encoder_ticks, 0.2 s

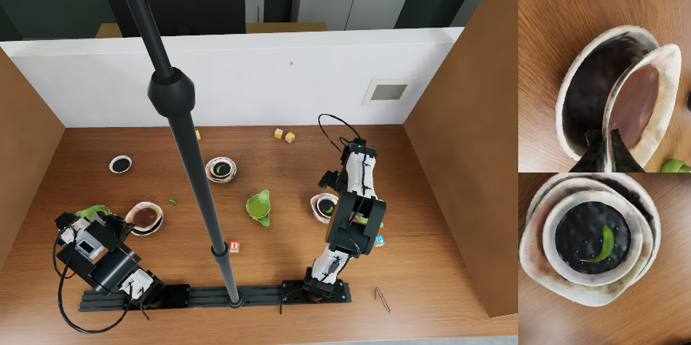R joints -20 96 77 -70 0 19, 281 -352 144, 0 0 -100, -63 -77 0, 100. L joints 53 82 39 -41 41 -10, 223 360 81, 57 -33 -76, 66 -36 66, 5. Camera -175 -49 995, 55 -4 -83, -4 -100 2
1819,3145,2921,1248,2048,2261,100,2646,2979,2490,1584,2515,1933,5

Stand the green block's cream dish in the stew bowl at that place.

1819,3145,2921,1248,2048,2261,100,2646,2979,2492,1586,2514,1934,0
